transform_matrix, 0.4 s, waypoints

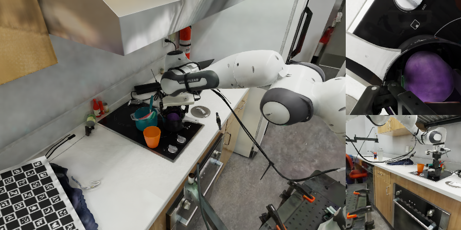R 763 102 52, -1 0 -100, 53 85 0, 72. Camera 106 634 722, 62 -50 -61, -62 -78 1
matrix: -0.849 0.528 -0.006 0.763 0.528 0.849 0.003 0.102 0.007 -0.001 -1.000 0.052; gripper: 0.072

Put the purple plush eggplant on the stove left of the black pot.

matrix: -0.849 0.529 -0.003 0.767 0.529 0.849 0.003 0.103 0.004 0.001 -1.000 0.052
